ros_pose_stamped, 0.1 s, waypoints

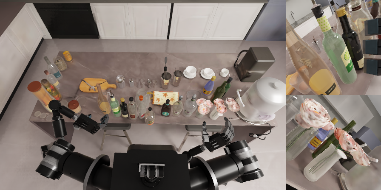R 351 -454 230, 94 3 -35, -3 100 0, 114, tips -112 -40 144, -162 -174 131, -136 -196 131, -109 -214 123. L 395 397 231, 93 -11 -36, -11 -99 1, 72, tips -112 55 138, -128 136 138, -103 156 138, -79 176 130. Camera -153 16 1364, 55 2 -83, 2 -100 -1
right_pose: {position: {x: 0.3510, y: -0.4545, z: 0.2296}, orientation: {x: -0.011, y: 0.821, z: 0.010, w: 0.570}}
right_gripper: {position: 0.1140}
right_thumb: {thumb_x: -0.1118, thumb_y: -0.0404, thumb_z: 0.1442}
right_index: {index_x: -0.1617, index_y: -0.1739, index_z: 0.1306}
right_middle: {middle_x: -0.1361, middle_y: -0.1957, middle_z: 0.1308}
right_ring: {ring_x: -0.1089, ring_y: -0.2136, ring_z: 0.1229}
left_pose: {position: {x: 0.3949, y: 0.3968, z: 0.2313}, orientation: {x: 0.824, y: -0.043, z: 0.563, w: 0.036}}
left_gripper: {position: 0.0720}
left_thumb: {thumb_x: -0.1115, thumb_y: 0.0550, thumb_z: 0.1378}
left_index: {index_x: -0.1276, index_y: 0.1365, index_z: 0.1381}
left_middle: {middle_x: -0.1031, middle_y: 0.1564, middle_z: 0.1376}
left_ring: {ring_x: -0.0789, ring_y: 0.1757, ring_z: 0.1297}

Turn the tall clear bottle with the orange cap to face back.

right_pose: {position: {x: 0.3505, y: -0.4546, z: 0.2293}, orientation: {x: -0.011, y: 0.822, z: 0.010, w: 0.570}}
right_index: {index_x: -0.1608, index_y: -0.1730, index_z: 0.1311}
right_middle: {middle_x: -0.1358, middle_y: -0.1953, middle_z: 0.1310}
left_pose: {position: {x: 0.3505, y: 0.3000, z: 0.2460}, orientation: {x: 0.813, y: -0.117, z: 0.565, w: 0.081}}
left_thumb: {thumb_x: -0.1115, thumb_y: 0.0552, thumb_z: 0.1378}
left_index: {index_x: -0.1287, index_y: 0.1378, index_z: 0.1380}
left_middle: {middle_x: -0.1041, middle_y: 0.1576, middle_z: 0.1375}
left_ring: {ring_x: -0.0801, ring_y: 0.1773, ring_z: 0.1296}
